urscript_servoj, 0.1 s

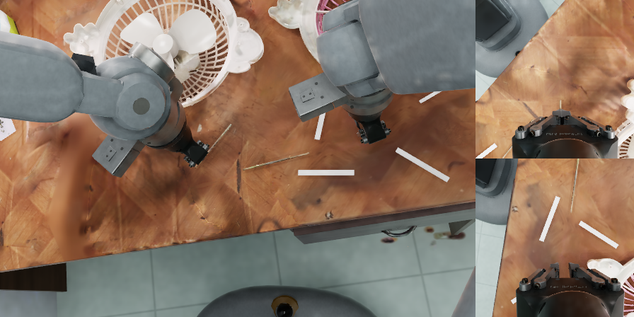R joints -136 -69 55 100 48 -18 -28, 405 -192 46, -1 0 -100, 93 37 0, 16. L joints 145 72 -69 -105 34 -28 33, 367 74 47, 0 0 -100, 61 79 0, 1. Camera 152 -196 868, 25 24 -94, 5 -97 -23
servoj([-2.3811, -1.2124, 0.9533, 1.7490, 0.8365, -0.3063, -0.4908]) # right
rq_move(214) # right
servoj([2.5225, 1.2508, -1.2049, -1.8308, 0.5947, -0.4931, 0.5803]) # left
rq_move(252) # left

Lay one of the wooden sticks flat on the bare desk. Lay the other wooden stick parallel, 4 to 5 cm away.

servoj([-2.3675, -1.1801, 0.9137, 1.7127, 0.7952, -0.2453, -0.5094]) # right
rq_move(213) # right
servoj([2.5360, 1.2960, -1.2229, -1.7704, 0.6360, -0.5487, 0.5394]) # left
rq_move(255) # left
